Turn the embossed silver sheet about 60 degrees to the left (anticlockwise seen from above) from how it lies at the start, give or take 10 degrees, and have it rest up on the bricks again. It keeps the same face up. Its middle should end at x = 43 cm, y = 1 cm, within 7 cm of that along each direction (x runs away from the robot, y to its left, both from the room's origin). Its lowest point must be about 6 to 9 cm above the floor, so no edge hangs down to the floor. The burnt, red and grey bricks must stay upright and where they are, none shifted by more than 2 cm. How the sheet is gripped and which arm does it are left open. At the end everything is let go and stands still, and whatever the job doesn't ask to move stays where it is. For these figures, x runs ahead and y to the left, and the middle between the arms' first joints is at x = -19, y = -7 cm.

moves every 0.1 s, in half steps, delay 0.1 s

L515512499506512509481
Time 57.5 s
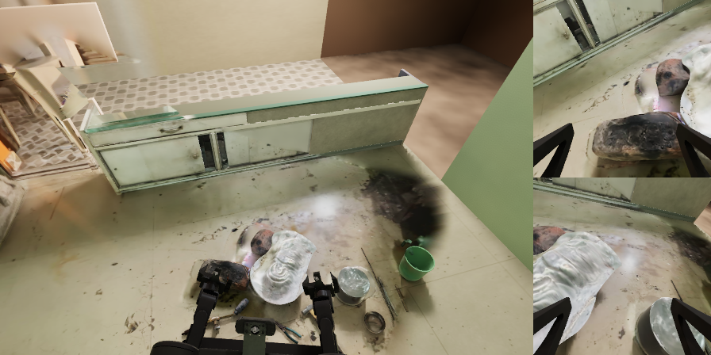C545 R564791390507537593596472503099e575786270 L451789395509534594594528481099e420786279

L534524494511526518481
L536542491507530526490
L532546492509530526500
L536548491510532524500
L534550490507532526500
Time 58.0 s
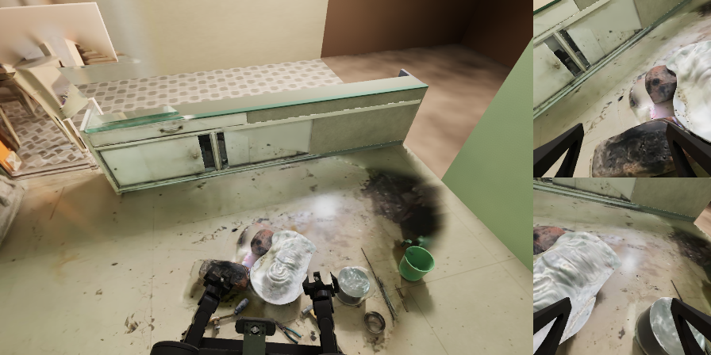C545 R564791390507537593596472503099e575786270 L458792395525524594584544467080e414784280

L530548492507530526500
L529540496512530525500
L531536498512530525500
L529540497509530526500
L527542497511530527500
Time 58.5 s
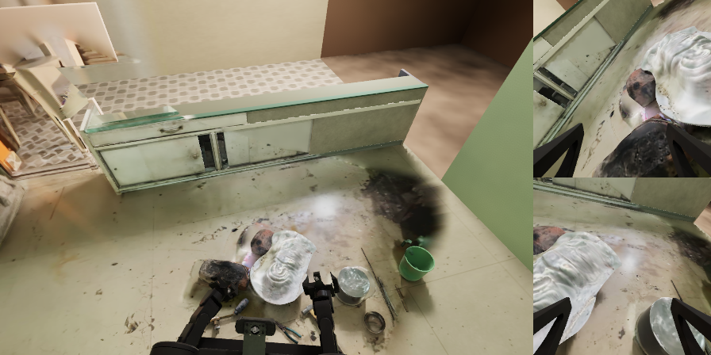C545 R564791390507537593596472503099e575786270 L467800393544520587562563454080e407780285

L525540497512532525500
L521542496510530524500
L519542498511530527500
L519542498511530527500
L519542498511530527500
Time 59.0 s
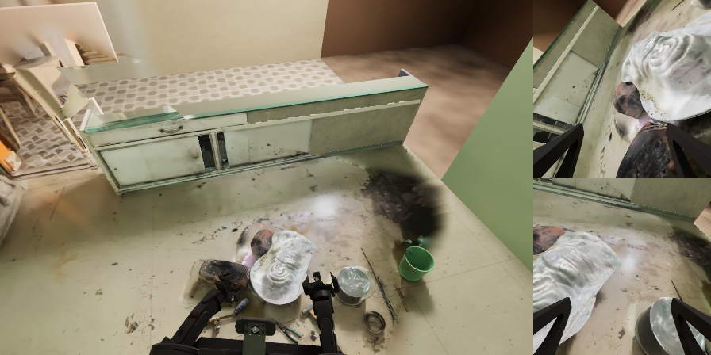C545 R564791390507537593596472503099e575786270 L474807392563521575534579449080e402777294

L515540497513530525500
L515540497513530525500
L513544498511528527500
L511542498511530527500
L509540498512530525500
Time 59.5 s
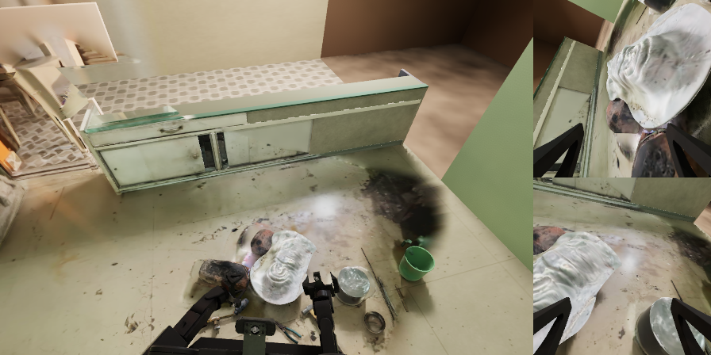C545 R564791390507537593596472503099e575786270 L479815391577526559504589455080e401774304

L506542499513528527500
L506544499513528527500
L507542497512530525500
L500528502507518518500
L498526502505514515500
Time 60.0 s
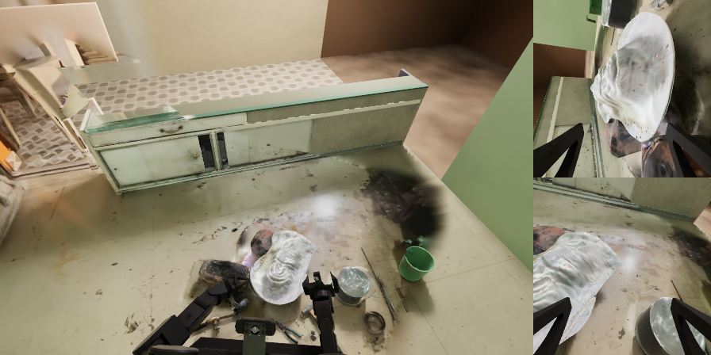C545 R564791390507537593596472503099e575786270 L483822390584534542478592469080e401771314

L501526496507518516500
L500528498507518516500
L500520502506510511500
L502518500504510511500
L507522495506516513500
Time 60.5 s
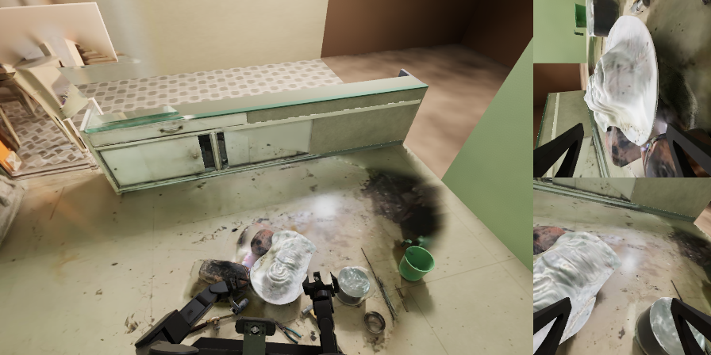C545 R564791390507537593596472503099e575786270 L482826390585540534466591477080e402769318

L506520499508518514500
L504520503508516514500
L506516501504510509500
L509512498
L511506496
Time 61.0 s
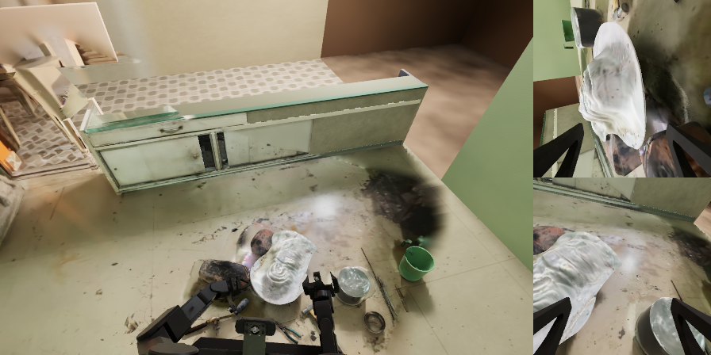C545 R564791390507537593596472503099e575786270 L482829390584546528456589485080e403767322

L513504496
L513504496
L513504496
L511502498
L504502501
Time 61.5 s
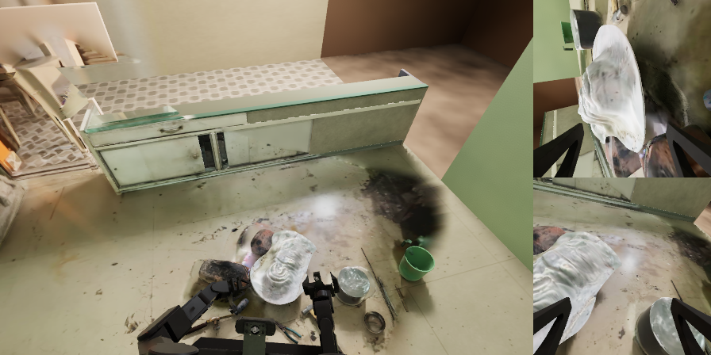C545 R564791390507537593596472503099e575786270 L483829390584546527456589486080e403767322

hold
hold
hold
hold
Le492482521
Le485462544
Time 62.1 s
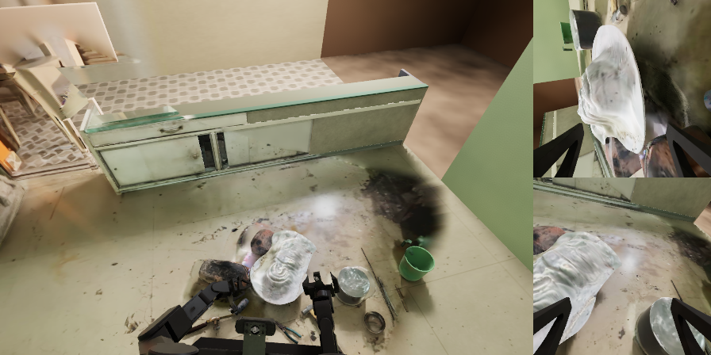C545 R564791390507537593596472503099e575786270 L484830390585546527456589486080e403767324

L492500498e483448556
L473504505e481444555
L477506502e491442559
L493502503e505442568
L495498505e513438572
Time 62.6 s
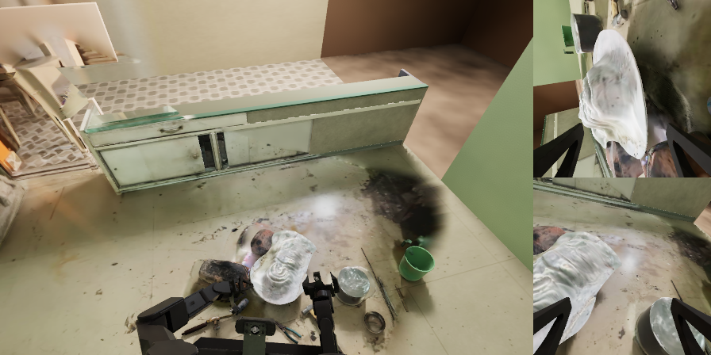C545 R564791390507537593596472503099e575786270 L485830389585546525456589487080e403758334

L484500507e518434575
L478506506500494502500e528430579
L481506504499494504500e540426587
L484502507e555422594
L482502509500494502500e570420599
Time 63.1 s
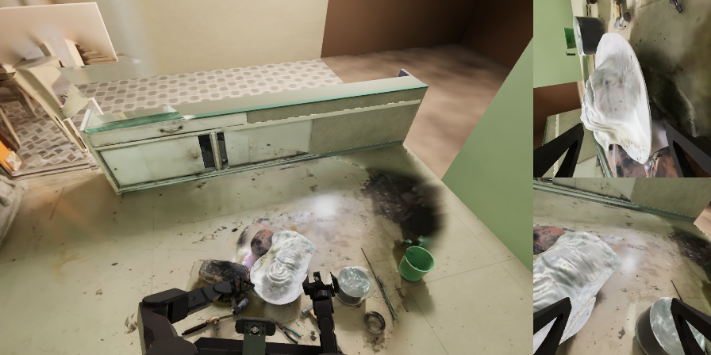C545 R564791390507537593596472503099e575786270 L486829388586545524457589487080e405751343

L480504510499494504500e586420602
L479506512499494504500e604420604
L481504515501494504500e602428595
L478502518503492507500e590434583
L469502525502490509500e576440570
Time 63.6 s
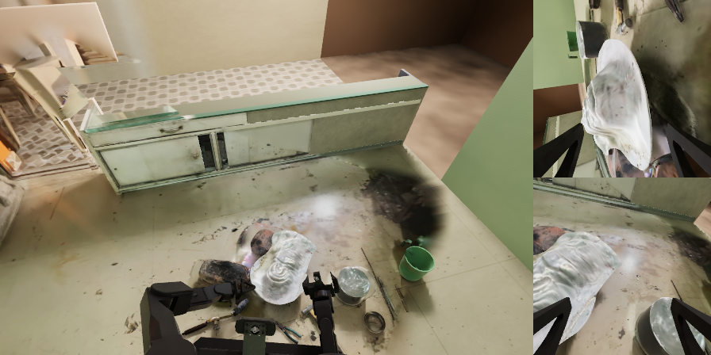C545 R564791390507537593596472503099e575786270 L488829386587544522458590486080e411746351

L460502529504490509500e562448559
L459502531504490509500
L462502529504490509500
L468500528503488505500e535470531
L469500523501490504500e535472529
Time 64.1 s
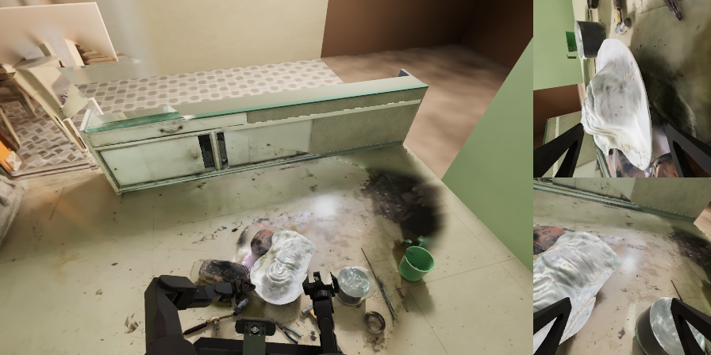C545 R564791390507537593596472503099e575786270 L487829387586545523458590486080e416742356

L475502522503494507500
L479496526505492505500
L474498528505490505500
L478498518501494504500
L486500509
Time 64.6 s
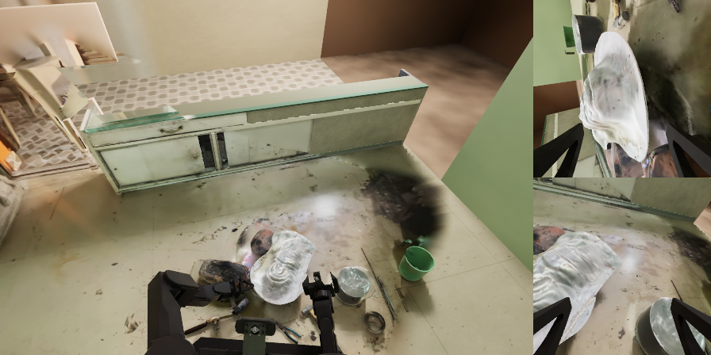C545 R564791390507537593596472503099e575786270 L485830389585546525456589486080e419740358

L493500503
hold
hold
L502498502
hold
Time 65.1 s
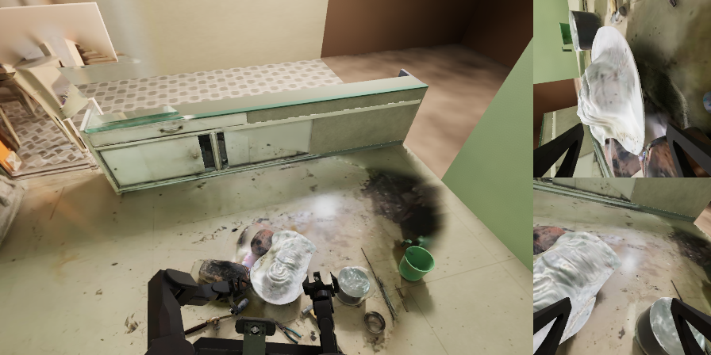C545 R564791390507537593596472503099e575786270 L483830390584547526455588486080e420739359

hold
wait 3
L513522505505500487500
L525544507509500473500
L532566504506496481500
L531564500502496488500e548596442
